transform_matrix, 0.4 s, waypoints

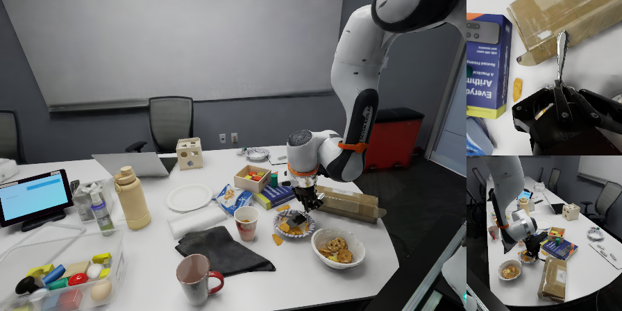R 463 -9 59, 8 -31 -95, -100 0 -9, 7. Camera 18 590 630, 77 -48 -42, -56 -83 -7
matrix: -0.028 -0.996 0.084 0.463 -0.952 0.001 -0.306 -0.009 0.305 -0.089 -0.948 0.059; gripper: 0.007

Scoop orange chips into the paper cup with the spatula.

matrix: -0.032 -0.997 0.071 0.461 -0.966 0.012 -0.258 -0.005 0.256 -0.077 -0.963 0.060; gripper: 0.000
